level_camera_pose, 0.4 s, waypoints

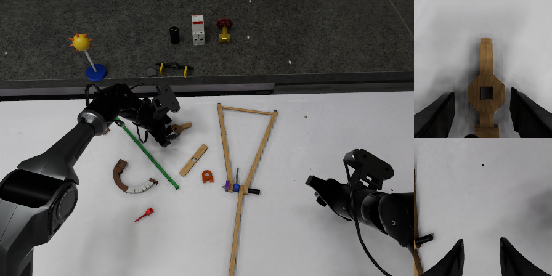R 256 584 180, -4 91 41, 86 24 -45, 28. L -103 684 406, 45 87 22, 43 1 -90, 48. Camera 710, 0 88 48, 100 0 0
R564646295496591541586524455028 L474671351545587522543501410048

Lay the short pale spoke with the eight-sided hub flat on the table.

L476673351545587521542500409047
